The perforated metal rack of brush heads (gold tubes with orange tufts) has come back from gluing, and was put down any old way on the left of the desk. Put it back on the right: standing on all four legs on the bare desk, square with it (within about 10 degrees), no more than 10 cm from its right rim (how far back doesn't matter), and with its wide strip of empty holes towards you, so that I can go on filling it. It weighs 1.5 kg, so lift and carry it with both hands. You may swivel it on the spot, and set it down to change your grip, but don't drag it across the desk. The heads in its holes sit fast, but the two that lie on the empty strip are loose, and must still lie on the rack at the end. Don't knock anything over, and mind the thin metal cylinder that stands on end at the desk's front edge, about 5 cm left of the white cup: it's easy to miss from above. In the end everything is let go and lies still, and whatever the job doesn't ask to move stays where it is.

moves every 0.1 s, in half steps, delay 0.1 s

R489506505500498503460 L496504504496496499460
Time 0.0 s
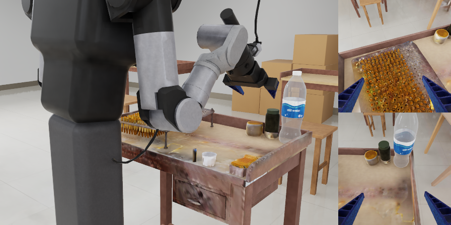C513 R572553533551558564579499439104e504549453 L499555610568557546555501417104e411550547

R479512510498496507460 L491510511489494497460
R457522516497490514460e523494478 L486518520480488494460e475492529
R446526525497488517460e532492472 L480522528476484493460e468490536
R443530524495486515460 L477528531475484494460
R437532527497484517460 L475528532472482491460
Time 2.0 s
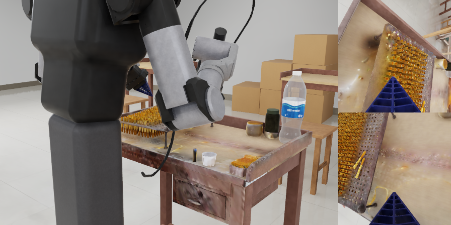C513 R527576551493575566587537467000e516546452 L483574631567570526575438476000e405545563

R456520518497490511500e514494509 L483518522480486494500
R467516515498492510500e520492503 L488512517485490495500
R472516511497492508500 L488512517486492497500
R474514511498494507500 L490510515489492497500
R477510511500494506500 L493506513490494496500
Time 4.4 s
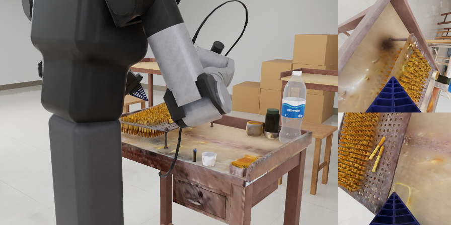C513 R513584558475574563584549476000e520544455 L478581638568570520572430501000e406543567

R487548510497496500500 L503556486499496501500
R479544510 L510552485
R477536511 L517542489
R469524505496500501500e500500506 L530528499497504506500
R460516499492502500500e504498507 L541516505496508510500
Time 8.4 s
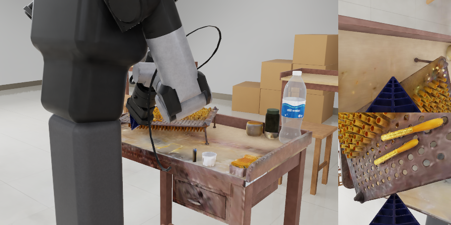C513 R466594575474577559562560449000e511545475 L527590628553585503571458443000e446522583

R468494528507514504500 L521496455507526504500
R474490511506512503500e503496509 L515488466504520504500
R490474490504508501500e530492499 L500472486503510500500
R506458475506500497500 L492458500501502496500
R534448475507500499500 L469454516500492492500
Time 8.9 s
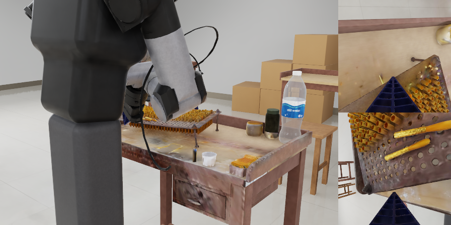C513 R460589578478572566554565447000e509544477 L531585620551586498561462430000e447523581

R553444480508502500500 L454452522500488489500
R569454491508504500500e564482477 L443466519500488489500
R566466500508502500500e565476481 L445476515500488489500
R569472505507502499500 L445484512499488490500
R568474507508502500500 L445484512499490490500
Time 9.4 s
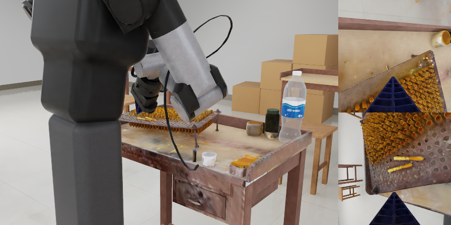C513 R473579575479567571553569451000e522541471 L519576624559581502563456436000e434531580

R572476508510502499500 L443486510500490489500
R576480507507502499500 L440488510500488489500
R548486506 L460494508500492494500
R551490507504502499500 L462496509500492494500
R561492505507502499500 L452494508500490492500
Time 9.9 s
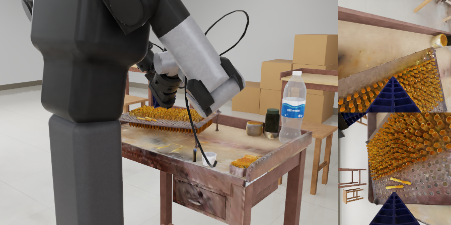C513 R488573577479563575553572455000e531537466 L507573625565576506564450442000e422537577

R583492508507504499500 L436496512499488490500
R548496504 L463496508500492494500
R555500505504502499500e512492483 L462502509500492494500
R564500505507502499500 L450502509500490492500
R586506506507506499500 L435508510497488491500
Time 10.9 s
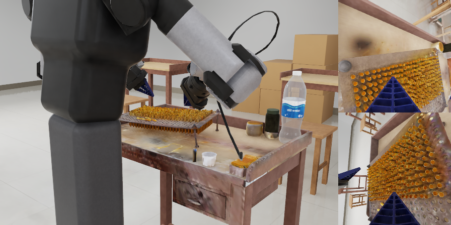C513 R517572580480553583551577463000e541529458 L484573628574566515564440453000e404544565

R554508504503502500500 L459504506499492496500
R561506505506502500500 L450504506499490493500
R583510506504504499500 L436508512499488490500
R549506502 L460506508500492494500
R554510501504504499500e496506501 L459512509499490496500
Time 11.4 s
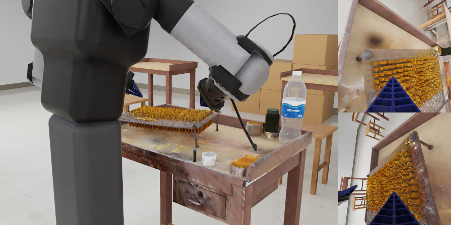C513 R533572582482549585551579466000e545525458 L471575630576561520563435458000e397545558

R558512502507502499500e487514504 L453512506499490490500
R566518500504504501500 L445516509497488491500
R540512498 L465512506499492496500
R527518496501502501500 L476516507500494497500e482498487
R521524496503500500500 L479522507500492494500e482498487
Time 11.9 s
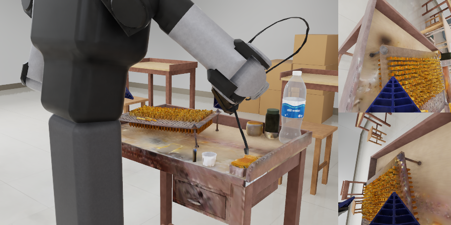C513 R544574583482544588551580470000e543526460 L463577631579557525562431463000e394545554

R524528493501502501500 L477526505499494496500
R520522495503502503500 L483522503497496497500
R514518495 L484516504499494499500
R509518494 L489514503
R503516494 L491514503500496497500
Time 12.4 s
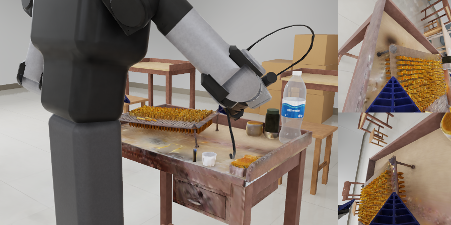C513 R548578583483542589551581472000e540529462 L459581632579554528561428466000e392545552

R502516493501500501500 L493512504
R503514494 L493514504e487496498
R504516493 L493512504499498499500e486494500
R503512494 L493514501
R501510496 L496508501
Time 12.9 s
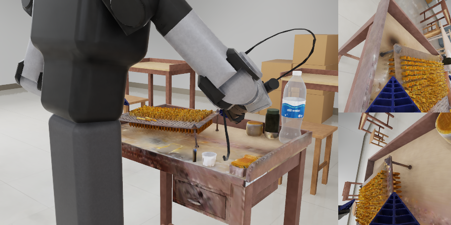C513 R549581582483541590550582472000e539531463 L458584633580553529560427467000e391545551

R499506496
R497504497
R497502497
hold
R497502497
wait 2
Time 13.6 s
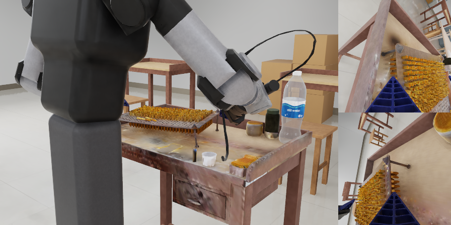C513 R549582582483541590550582472000e538531463 L458585633580553529560427467000e391545551

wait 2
R497506508500498500527 L503506492500496500526
R491512517500496500527 L509512483500494500526
R484512524500494500519 L520516475500494500518
R483512525 L524512479501494499500
R488508520 L519508485e490498484
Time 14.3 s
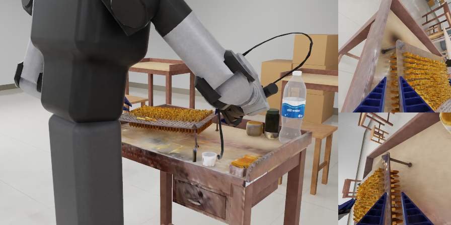C513 R547584585480541589551582473026e537532467 L460587630578553532562427469025e392546546

R490506515 L517506492e482494498
R488504514 L516508493
R486504514 L517506495
R488504511 L514502497
R493504507 L513500499
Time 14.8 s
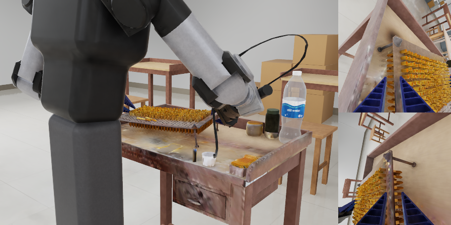C513 R543586588480541589551582474026e535532470 L464589628578553533562427470025e391546545

R496504507 L513500499e484494507
R494504508 L514502497e483492508
R491502511 L510508493
R493504510 L510504496
R497502506 L506502500
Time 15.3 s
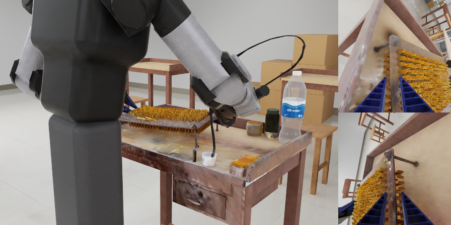C513 R542586590480541589551582474026e535532472 L466590628578553533562427470025e389546545

L506500500
L504498499
L504498499
L504498499
L504498499
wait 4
R500500500500498500474 L501500499500500500475
R499500501500498500474 L501500499500500500475
R497502500500500500486 L500500500500500500487
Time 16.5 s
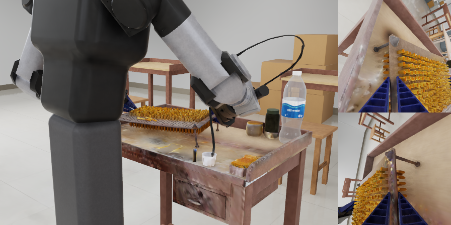C513 R542586591479541589551582474015e534532473 L467590627578553533562427470014e389546545

R497502500500500500486 L500500500500500500487
R496500501501500501486 L501500499500500500487e484492507
R494500500 L504498499e481492507
R493490501503500500490 L504490496
R491480503 L506480497504500499490
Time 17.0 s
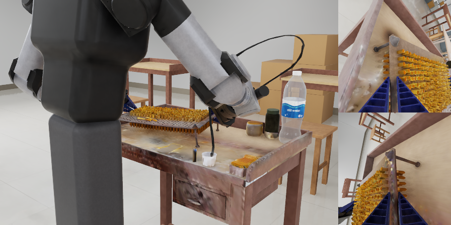C513 R542586591480541589552582474015e535532472 L467590627578553533562427470014e388545546

R490462504504498499490 L507460499506500497490
R490444507507498499490 L508446500
R489444508 L507446502
R486452508 L506456503
R486468508 L504472501e484490510
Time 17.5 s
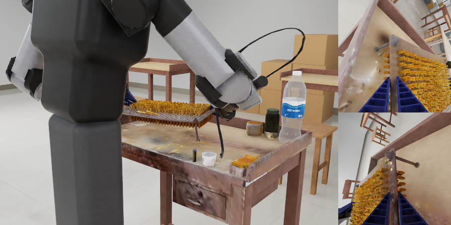C513 R542579590481540590552582474015e537531468 L467582627578552534562428470014e386544545

R487476510 L507482502e487492507
R489484508 L507492499
R490484507 L508492500
R489484508 L507490502
R489484508 L507490502
R489484508 L507490502
R489484508 L507490502
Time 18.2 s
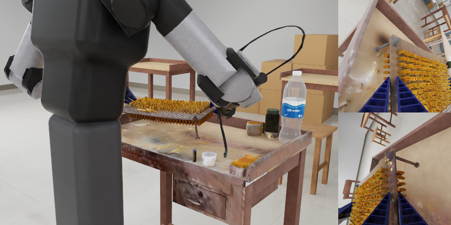C513 R542578590481540590552581475015e538530467 L467580627578552535562428469014e384543546

R490486507 L507492499
R490486507 L507492499
R496486499501500501490 L516492499500504497490
R500486492501502501490 L524492496500508497490
R510488476503508500490 L540492492501512499490
R516490465501510501490 L550494488501514499490
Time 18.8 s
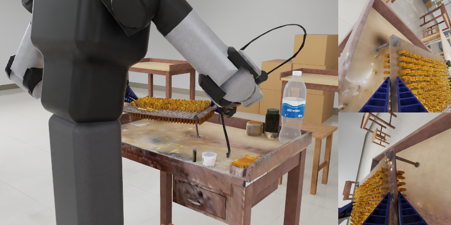C513 R543577588483540590552581474015e539530464 L470579627579552532561428467014e385543548

R525490454501512501490 L565494484500516497490
R529490450503514500490 L574494481500518497490
R515492469503508500490 L548494487499512499490
R516492471501506501490 L548494484499510499490
R528488459501510501490 L564494477501512499490
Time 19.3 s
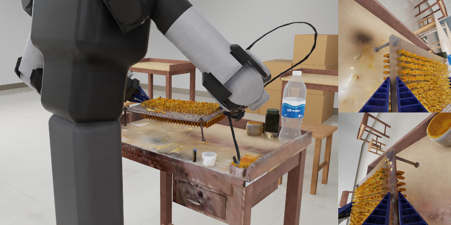C513 R551577577493540591549581468015e541529452 L482579624582552523557428461014e390544554

R525490468503508500490e492504466 L557492478500510497490
R525490471503506500490e488508473 L554492475500508497490
R533490462504506501490 L564494471500508497490
R527490471 L556492474500508497490
R529490475501504501490 L553492471500506497490
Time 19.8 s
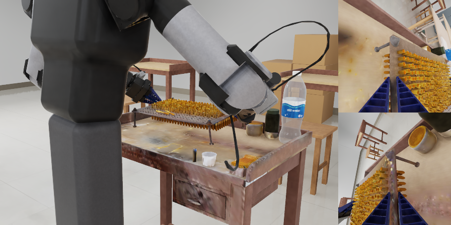C513 R560576567500540592547581465015e540529443 L495579619584552517554428456014e397545557

R539492465501504501490 L563494464499506499490
R533492474 L553490468499506496490
R533494477 L551490467499504496490
R542494468 L560494459
R534494478 L550490465
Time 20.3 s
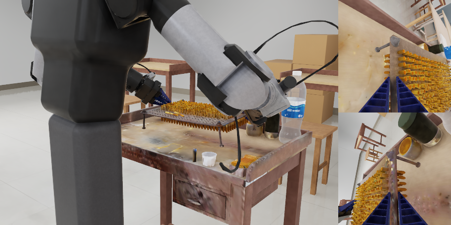C513 R569576559502540592546581464014e539529439 L506580613584553515554428455013e402547557

R531498481 L547492468500504494490
R536502477 L552500464e516502502
R530500482 L544496468e506498509
R519506490501502501490 L533504477
R516512493 L533512479
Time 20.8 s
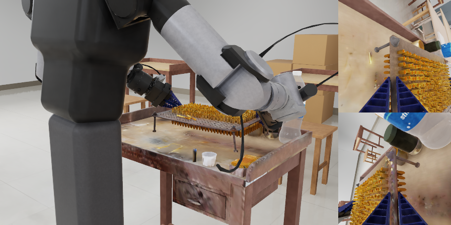C513 R579578552503540592546581463014e539529440 L515581606584552514552428455013e406548556

R514508495 L527510479
R507508502501498504490 L519510485499502499490e498496513
R504508504 L516512490e494494517
R500510503 L513514490
R499502504 L510506493
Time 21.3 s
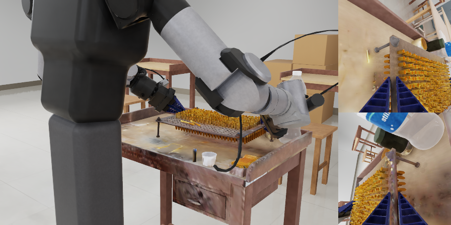C513 R582584549503541591545581462015e539530443 L518586604584552514553428455013e407547557

R498500507 L507502496499500499490
R498500507 L509502497
R498500507501500501490 L509506497e497494514
R498500507 L507504499499500499490e494494517
R498498507 L506500497
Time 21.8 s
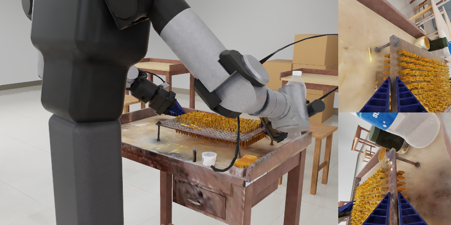C513 R582586549503541591544581462014e538531444 L519589604584553514553428455013e407547558

R499500504 L504502496
R497504503500500503490 L504504496
R497504503 L503504497
R496504501 L501504496
R496504501 L501504496
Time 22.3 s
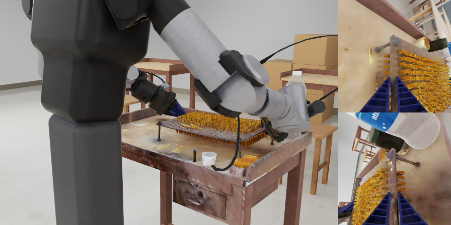C513 R583586550503541591544582462014e538531445 L519589604584552514552427455013e407547559

R496504501 L501504496
R496504501 L500504494
R494504500 L500504494
R494504500 L500504494
R494504500 L500504494
R496504499500498500518 L499504496497502500519
R499502496500498500518 L494502497497502500519
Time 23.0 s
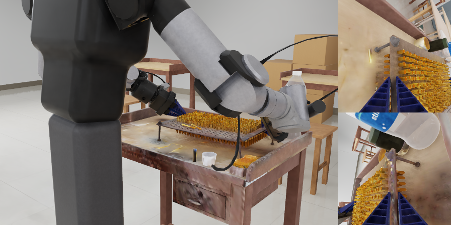C513 R583586550502541591544582462015e539531445 L519589604584552513552427456014e406547559

R506500483499500501515 L482500504499500501514
R512494472 L472496508
R518482458 L459484512
R518472452 L450472515
R513448456 L455446511
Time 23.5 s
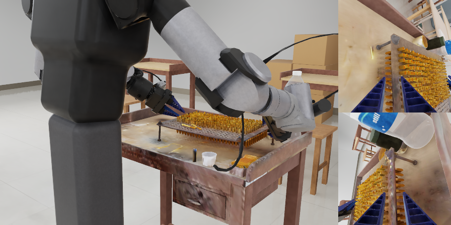C513 R584584545502541591543582462031e539529441 L514586604585552512552427456029e402545560

R505430459 L459428506
R503416463 L465414504
R501416466 L465414501
R502432473e501474460 L472430502
R500448477e498482472 L479448504
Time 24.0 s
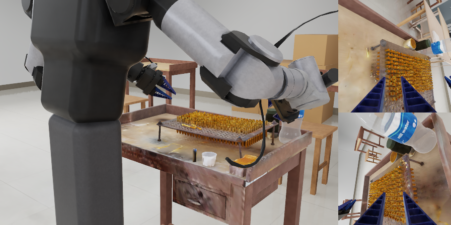C513 R585565536502541591543582462031e541521428 L506567604584552512552426456029e394542562

R502474484 L487476504
R503492492 L491494506
R501502496 L494504506
R504502496 L494504506
R504502496 L494504506
R504502496 L494504506
R503502497 L496502504
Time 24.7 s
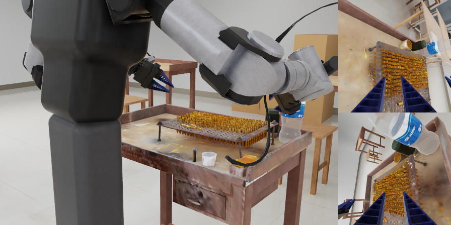C513 R584560534502541591543582462031e541519425 L504562604584552512552427456029e392541564

R503502497 L497502503
hold
hold
hold
hold
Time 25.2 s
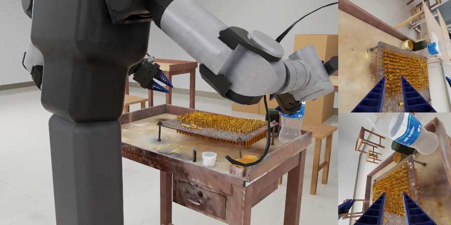C513 R585560534502541591543582462031e541519425 L504562604584553513552427456029e392541564

hold
hold
hold
hold
hold
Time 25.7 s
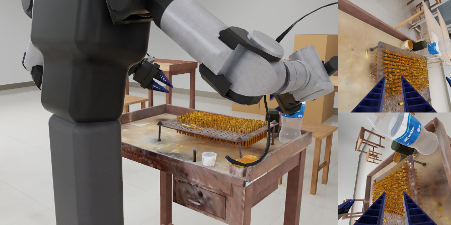C513 R585560534502541591543582462031e541519425 L504562604584552513552427456029e392541564

hold
hold
hold
hold
hold
